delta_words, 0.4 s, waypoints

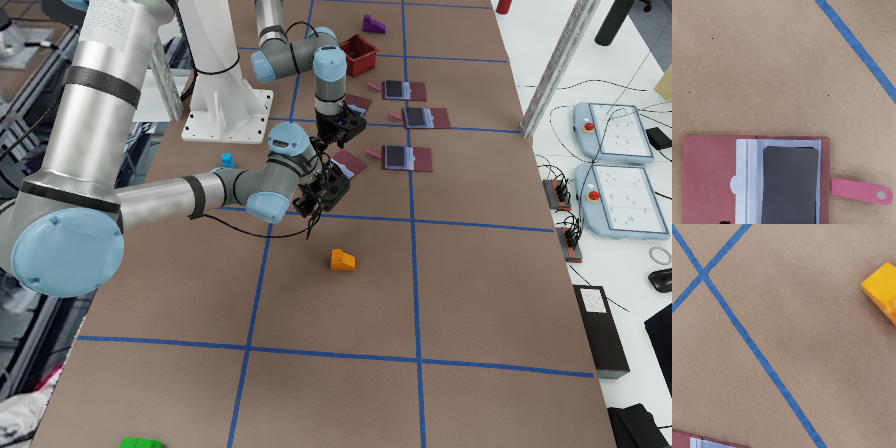R -17 889 716, 23 94 25, -64 34 -69, 87. L -7 907 899, 0 100 0, -69 0 -73, 87. Camera 1001, 1 81 59, 100 -1 0

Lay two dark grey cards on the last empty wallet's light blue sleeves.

R right 0 open 1 L right 2 up 5 away 1 tipaway 0 open 1
